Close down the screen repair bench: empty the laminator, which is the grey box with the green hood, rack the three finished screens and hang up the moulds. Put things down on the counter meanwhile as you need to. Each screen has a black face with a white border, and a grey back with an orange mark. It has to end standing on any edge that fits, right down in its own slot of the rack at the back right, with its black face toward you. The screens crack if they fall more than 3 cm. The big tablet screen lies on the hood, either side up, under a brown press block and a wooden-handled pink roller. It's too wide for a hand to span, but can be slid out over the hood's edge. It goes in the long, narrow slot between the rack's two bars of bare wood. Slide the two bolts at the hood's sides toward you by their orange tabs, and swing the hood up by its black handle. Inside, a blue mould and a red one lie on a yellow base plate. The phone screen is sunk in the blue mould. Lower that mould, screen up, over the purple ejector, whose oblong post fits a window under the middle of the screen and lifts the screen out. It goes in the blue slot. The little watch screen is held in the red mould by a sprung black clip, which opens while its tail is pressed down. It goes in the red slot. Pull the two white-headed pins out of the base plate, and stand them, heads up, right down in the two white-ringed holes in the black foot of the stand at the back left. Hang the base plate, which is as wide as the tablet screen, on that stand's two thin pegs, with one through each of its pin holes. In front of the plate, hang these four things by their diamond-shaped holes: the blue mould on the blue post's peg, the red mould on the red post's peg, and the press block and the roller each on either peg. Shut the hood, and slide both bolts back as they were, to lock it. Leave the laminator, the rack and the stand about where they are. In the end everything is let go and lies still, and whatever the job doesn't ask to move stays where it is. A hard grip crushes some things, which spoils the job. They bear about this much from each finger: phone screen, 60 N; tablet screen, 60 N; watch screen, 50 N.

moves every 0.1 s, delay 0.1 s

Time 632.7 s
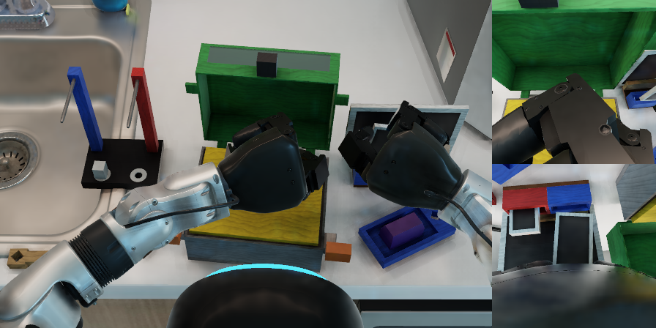C553 R542659382495554584400491500040e569652306 L508661378509570571599500488031e448650323

R501499501 L507496505
R501500501 L509496505
R502501501e502495501 L508495505
R501501500e503495501 L508495505
R501501500 L508495505
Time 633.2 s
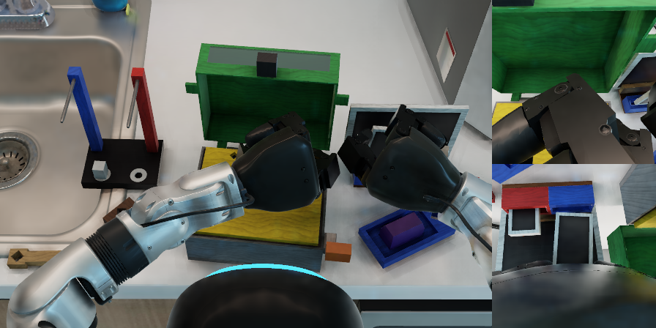C553 R542660382495552585400494498040e569652307 L511662379508570571599500489031e452651324

L507495504
R501497501 L504493503
R500496500 L503493502
R499495500 L503492501
R499495500 L503492501
